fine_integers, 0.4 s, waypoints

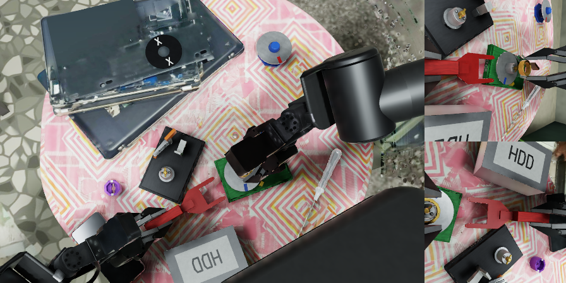R 236 -69 99, -7 49 -87, 99 15 0, 33. L 219 124 68, 5 -76 -65, -100 -7 1, 20. Camera 153 42 910, 19 -9 -98, -44 -90 0
23616,-6936,9861,-17681,-20562,-4684,3317,21916,12367,6846,17769,-16496,8091,2002

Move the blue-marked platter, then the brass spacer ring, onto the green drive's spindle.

23596,-6914,9859,-17698,-20574,-4680,2214,22020,17396,9587,17762,-16524,8145,868
